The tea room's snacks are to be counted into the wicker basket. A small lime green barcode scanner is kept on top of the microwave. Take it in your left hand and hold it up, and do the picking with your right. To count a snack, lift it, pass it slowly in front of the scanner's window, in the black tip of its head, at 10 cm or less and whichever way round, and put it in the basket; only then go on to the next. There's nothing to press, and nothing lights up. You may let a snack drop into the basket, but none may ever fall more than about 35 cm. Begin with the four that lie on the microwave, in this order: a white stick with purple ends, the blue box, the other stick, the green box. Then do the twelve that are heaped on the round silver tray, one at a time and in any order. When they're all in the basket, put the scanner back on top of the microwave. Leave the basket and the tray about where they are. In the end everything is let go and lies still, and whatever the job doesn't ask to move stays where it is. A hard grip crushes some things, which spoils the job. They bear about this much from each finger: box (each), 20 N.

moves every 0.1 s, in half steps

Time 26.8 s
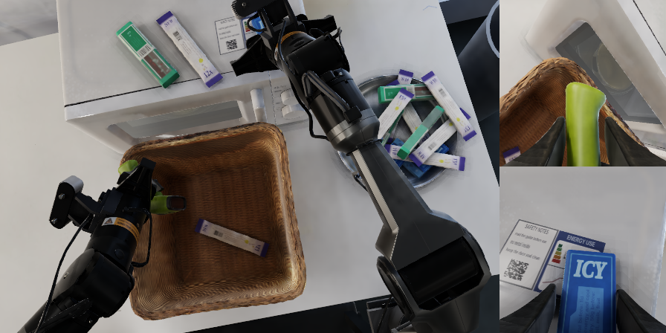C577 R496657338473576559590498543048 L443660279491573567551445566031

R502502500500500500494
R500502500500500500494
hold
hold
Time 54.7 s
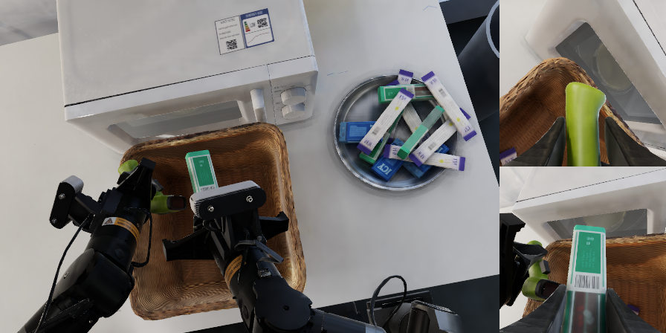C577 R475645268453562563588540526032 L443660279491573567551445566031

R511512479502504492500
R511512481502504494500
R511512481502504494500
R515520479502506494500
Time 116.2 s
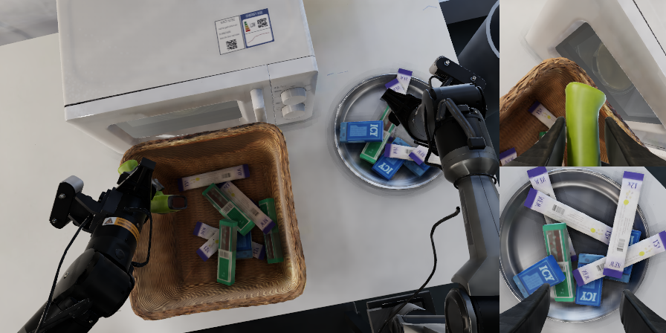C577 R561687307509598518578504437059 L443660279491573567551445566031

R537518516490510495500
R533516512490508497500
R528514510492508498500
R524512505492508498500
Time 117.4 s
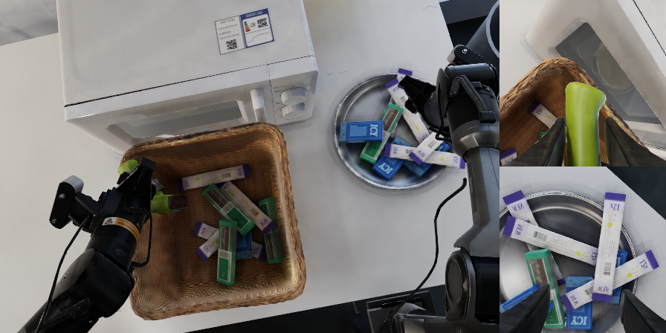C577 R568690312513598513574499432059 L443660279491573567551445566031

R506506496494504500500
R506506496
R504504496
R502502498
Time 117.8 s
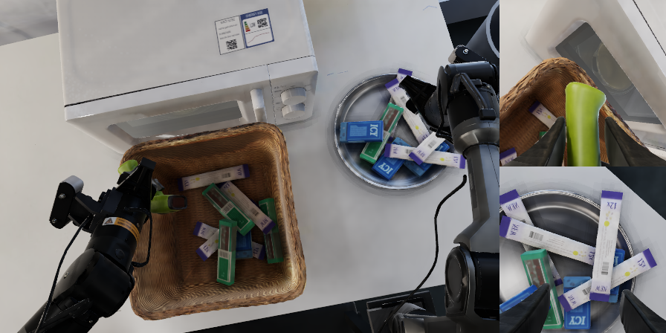C577 R569691312514598511573498431059 L443660279491573567551445566031

hold
hold
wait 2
R518524501502500502495
R536548504502502504495
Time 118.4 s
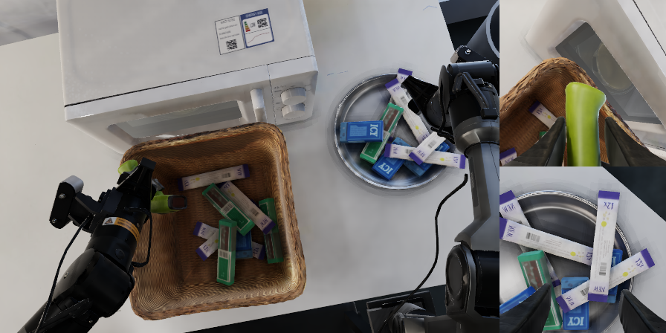C577 R571692311514599510571497430056 L443660279491573567551445566031

R538554504502502504494
R538562506504500506494
R538566508506500508494
R538564508506500508494
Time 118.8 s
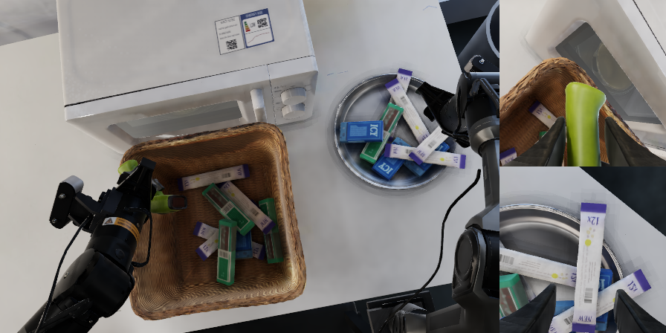C577 R578700312512599510570499429049 L443660279491573567551445566031

R528564508504500506500
R516560507
R504554506
R500548506
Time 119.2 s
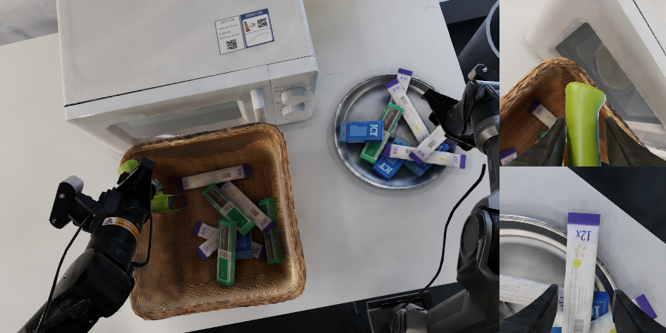C577 R583711313510599511570500428045 L443660279491573567551445566031

R496540506
R496534504
R496522502502498502495
R496514500502498502495
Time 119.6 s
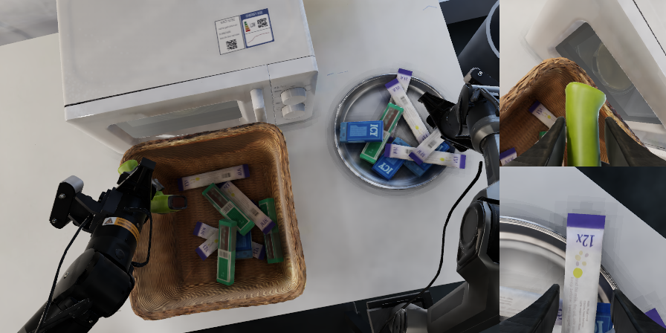C577 R583715313510599511570501429043 L443660279491573567551445566031

R496508500502498502494
R496506500502498502494
R494506500502500502494
R494506500502500502494
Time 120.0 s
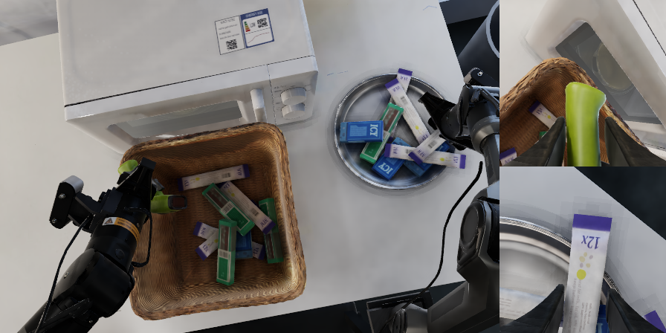C577 R583715313510599511570501429034 L443660279491573567551445566031

R494504500502500502494
R496502500502500500494
R498502500500500500495
hold
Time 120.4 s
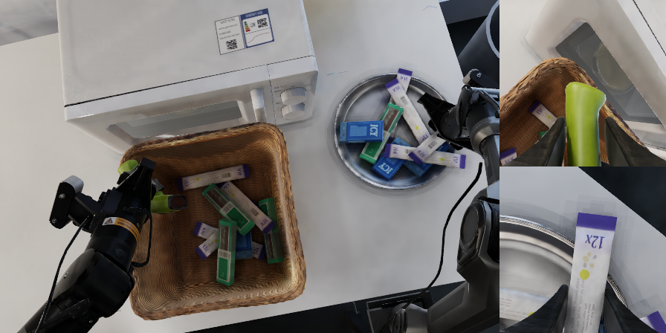C577 R583716313510599512570502429029 L443660279491573567551445566031

hold
hold
R498484498500500500495
R496468498500500500507
R496446496
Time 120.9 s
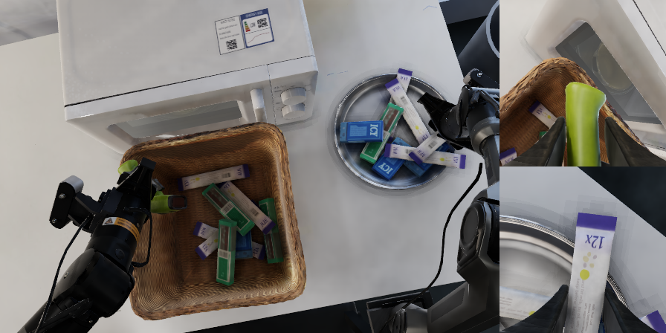C577 R583715313510599512570502429028 L443660279491573567551445566031

R496426498
R484400497506496502500
R470386494508492504500
R441386483514482509500
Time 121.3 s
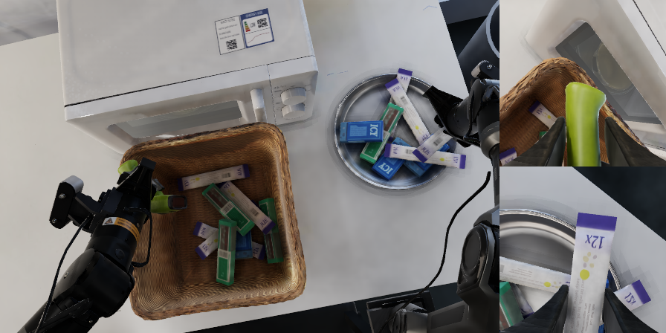C577 R580702311508599513571504430028 L443660279491573567551445566031

R415394471517476513500
R398402462519472515500
R392410458519470517500
R392412456519470517500
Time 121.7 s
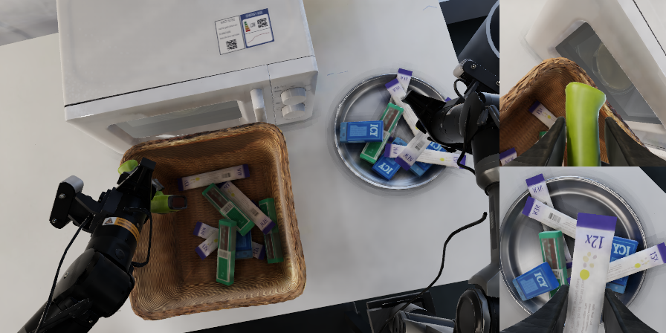C577 R564686306497597525580517442028 L443660279491573567551445566031

R392412454519470517500
R392412454519470517500
R392410454519470517500
R393412452519470517500
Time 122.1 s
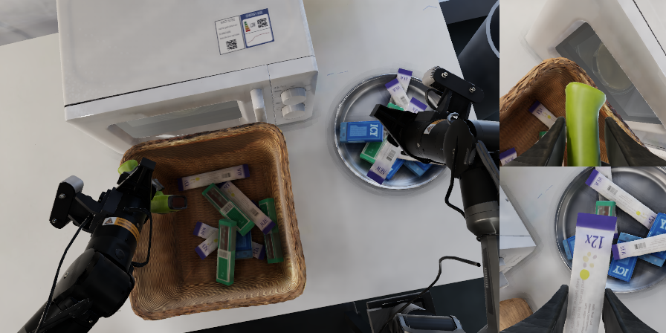C577 R547672299483593534585531458028 L443660279491573567551445566031

R393412452519470517500
R393410452519470517500
R394408454521472517500
R428430470515482513500
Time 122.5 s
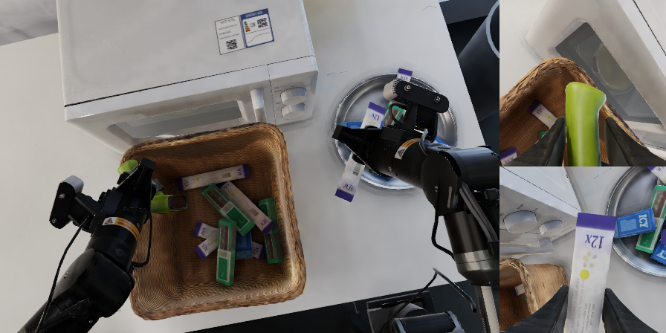C577 R530660292469587538588542476028 L443660279491573567551445566031

R465456484510492507500
R490476493
R496482496
R498482498
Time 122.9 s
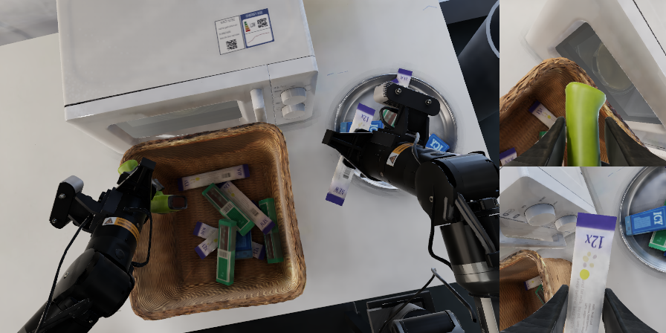C577 R527658291467586539587544478028 L443660279491573567551445566031

R500482498
R500484498
R500490498
hold
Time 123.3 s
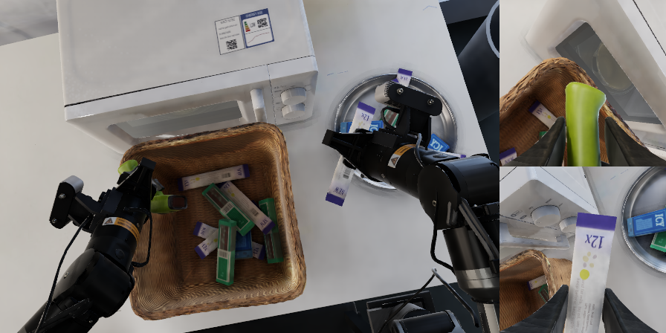C577 R527656291466585540587545479028 L443660279491573567551445566031

hold
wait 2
R474486499502496500500
R448472495502490502500
R434464494502488502500
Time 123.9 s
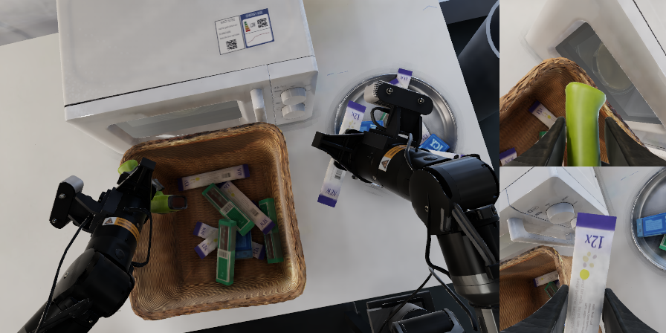C577 R521652290464584541587546483028 L443660279491573567551445566031

R426472496500490502500
R420484495498490500500
R420490497498490500500
R418498499498490500500
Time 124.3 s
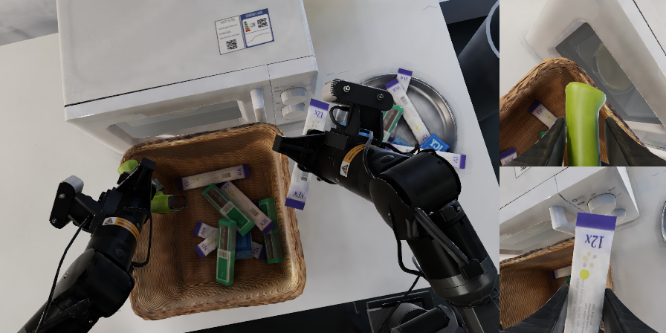C577 R508647288460583539588547490028 L443660279491573567551445566031

R416506499498488500500
R414510501500488500500
R414510499502488502500
R410510499502490502500
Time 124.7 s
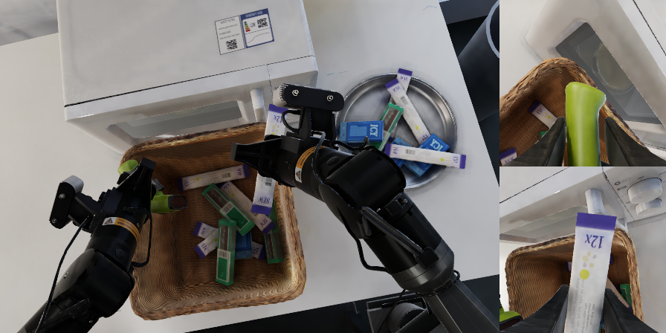C577 R494647286457583535588547497028 L443660279491573567551445566031

R412510497504490504500
R417508481504488504500
R424508468504486504500
R428506460504486502500
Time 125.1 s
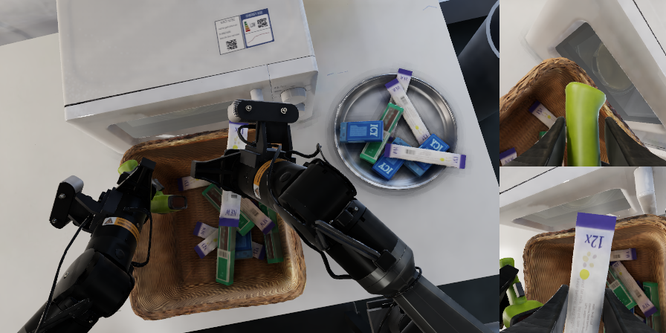C577 R481648281452582533587549504028 L443660279491573567551445566031

R446506465504490502500
R462506472504494502500
R477508477
R487510477
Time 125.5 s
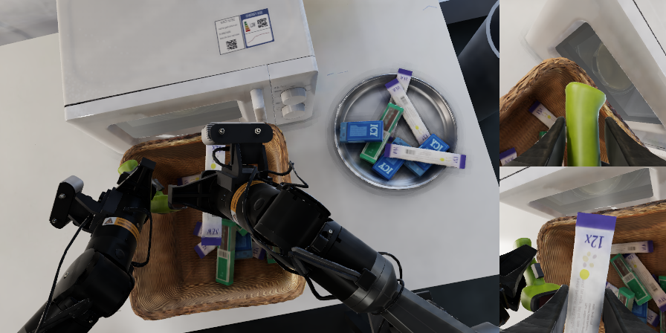C577 R475648275450581532586550509028 L443660279491573567551445566031

R495508478
R497504476
R499504476
R499504474
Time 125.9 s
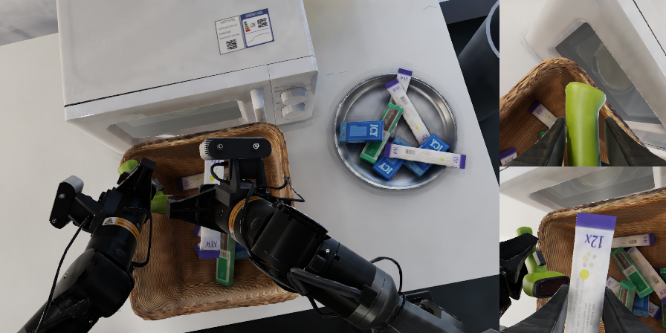C577 R475648270451581532586550509028 L443660279491573567551445566031

R499506474
R499506474
R513532477
R525558477
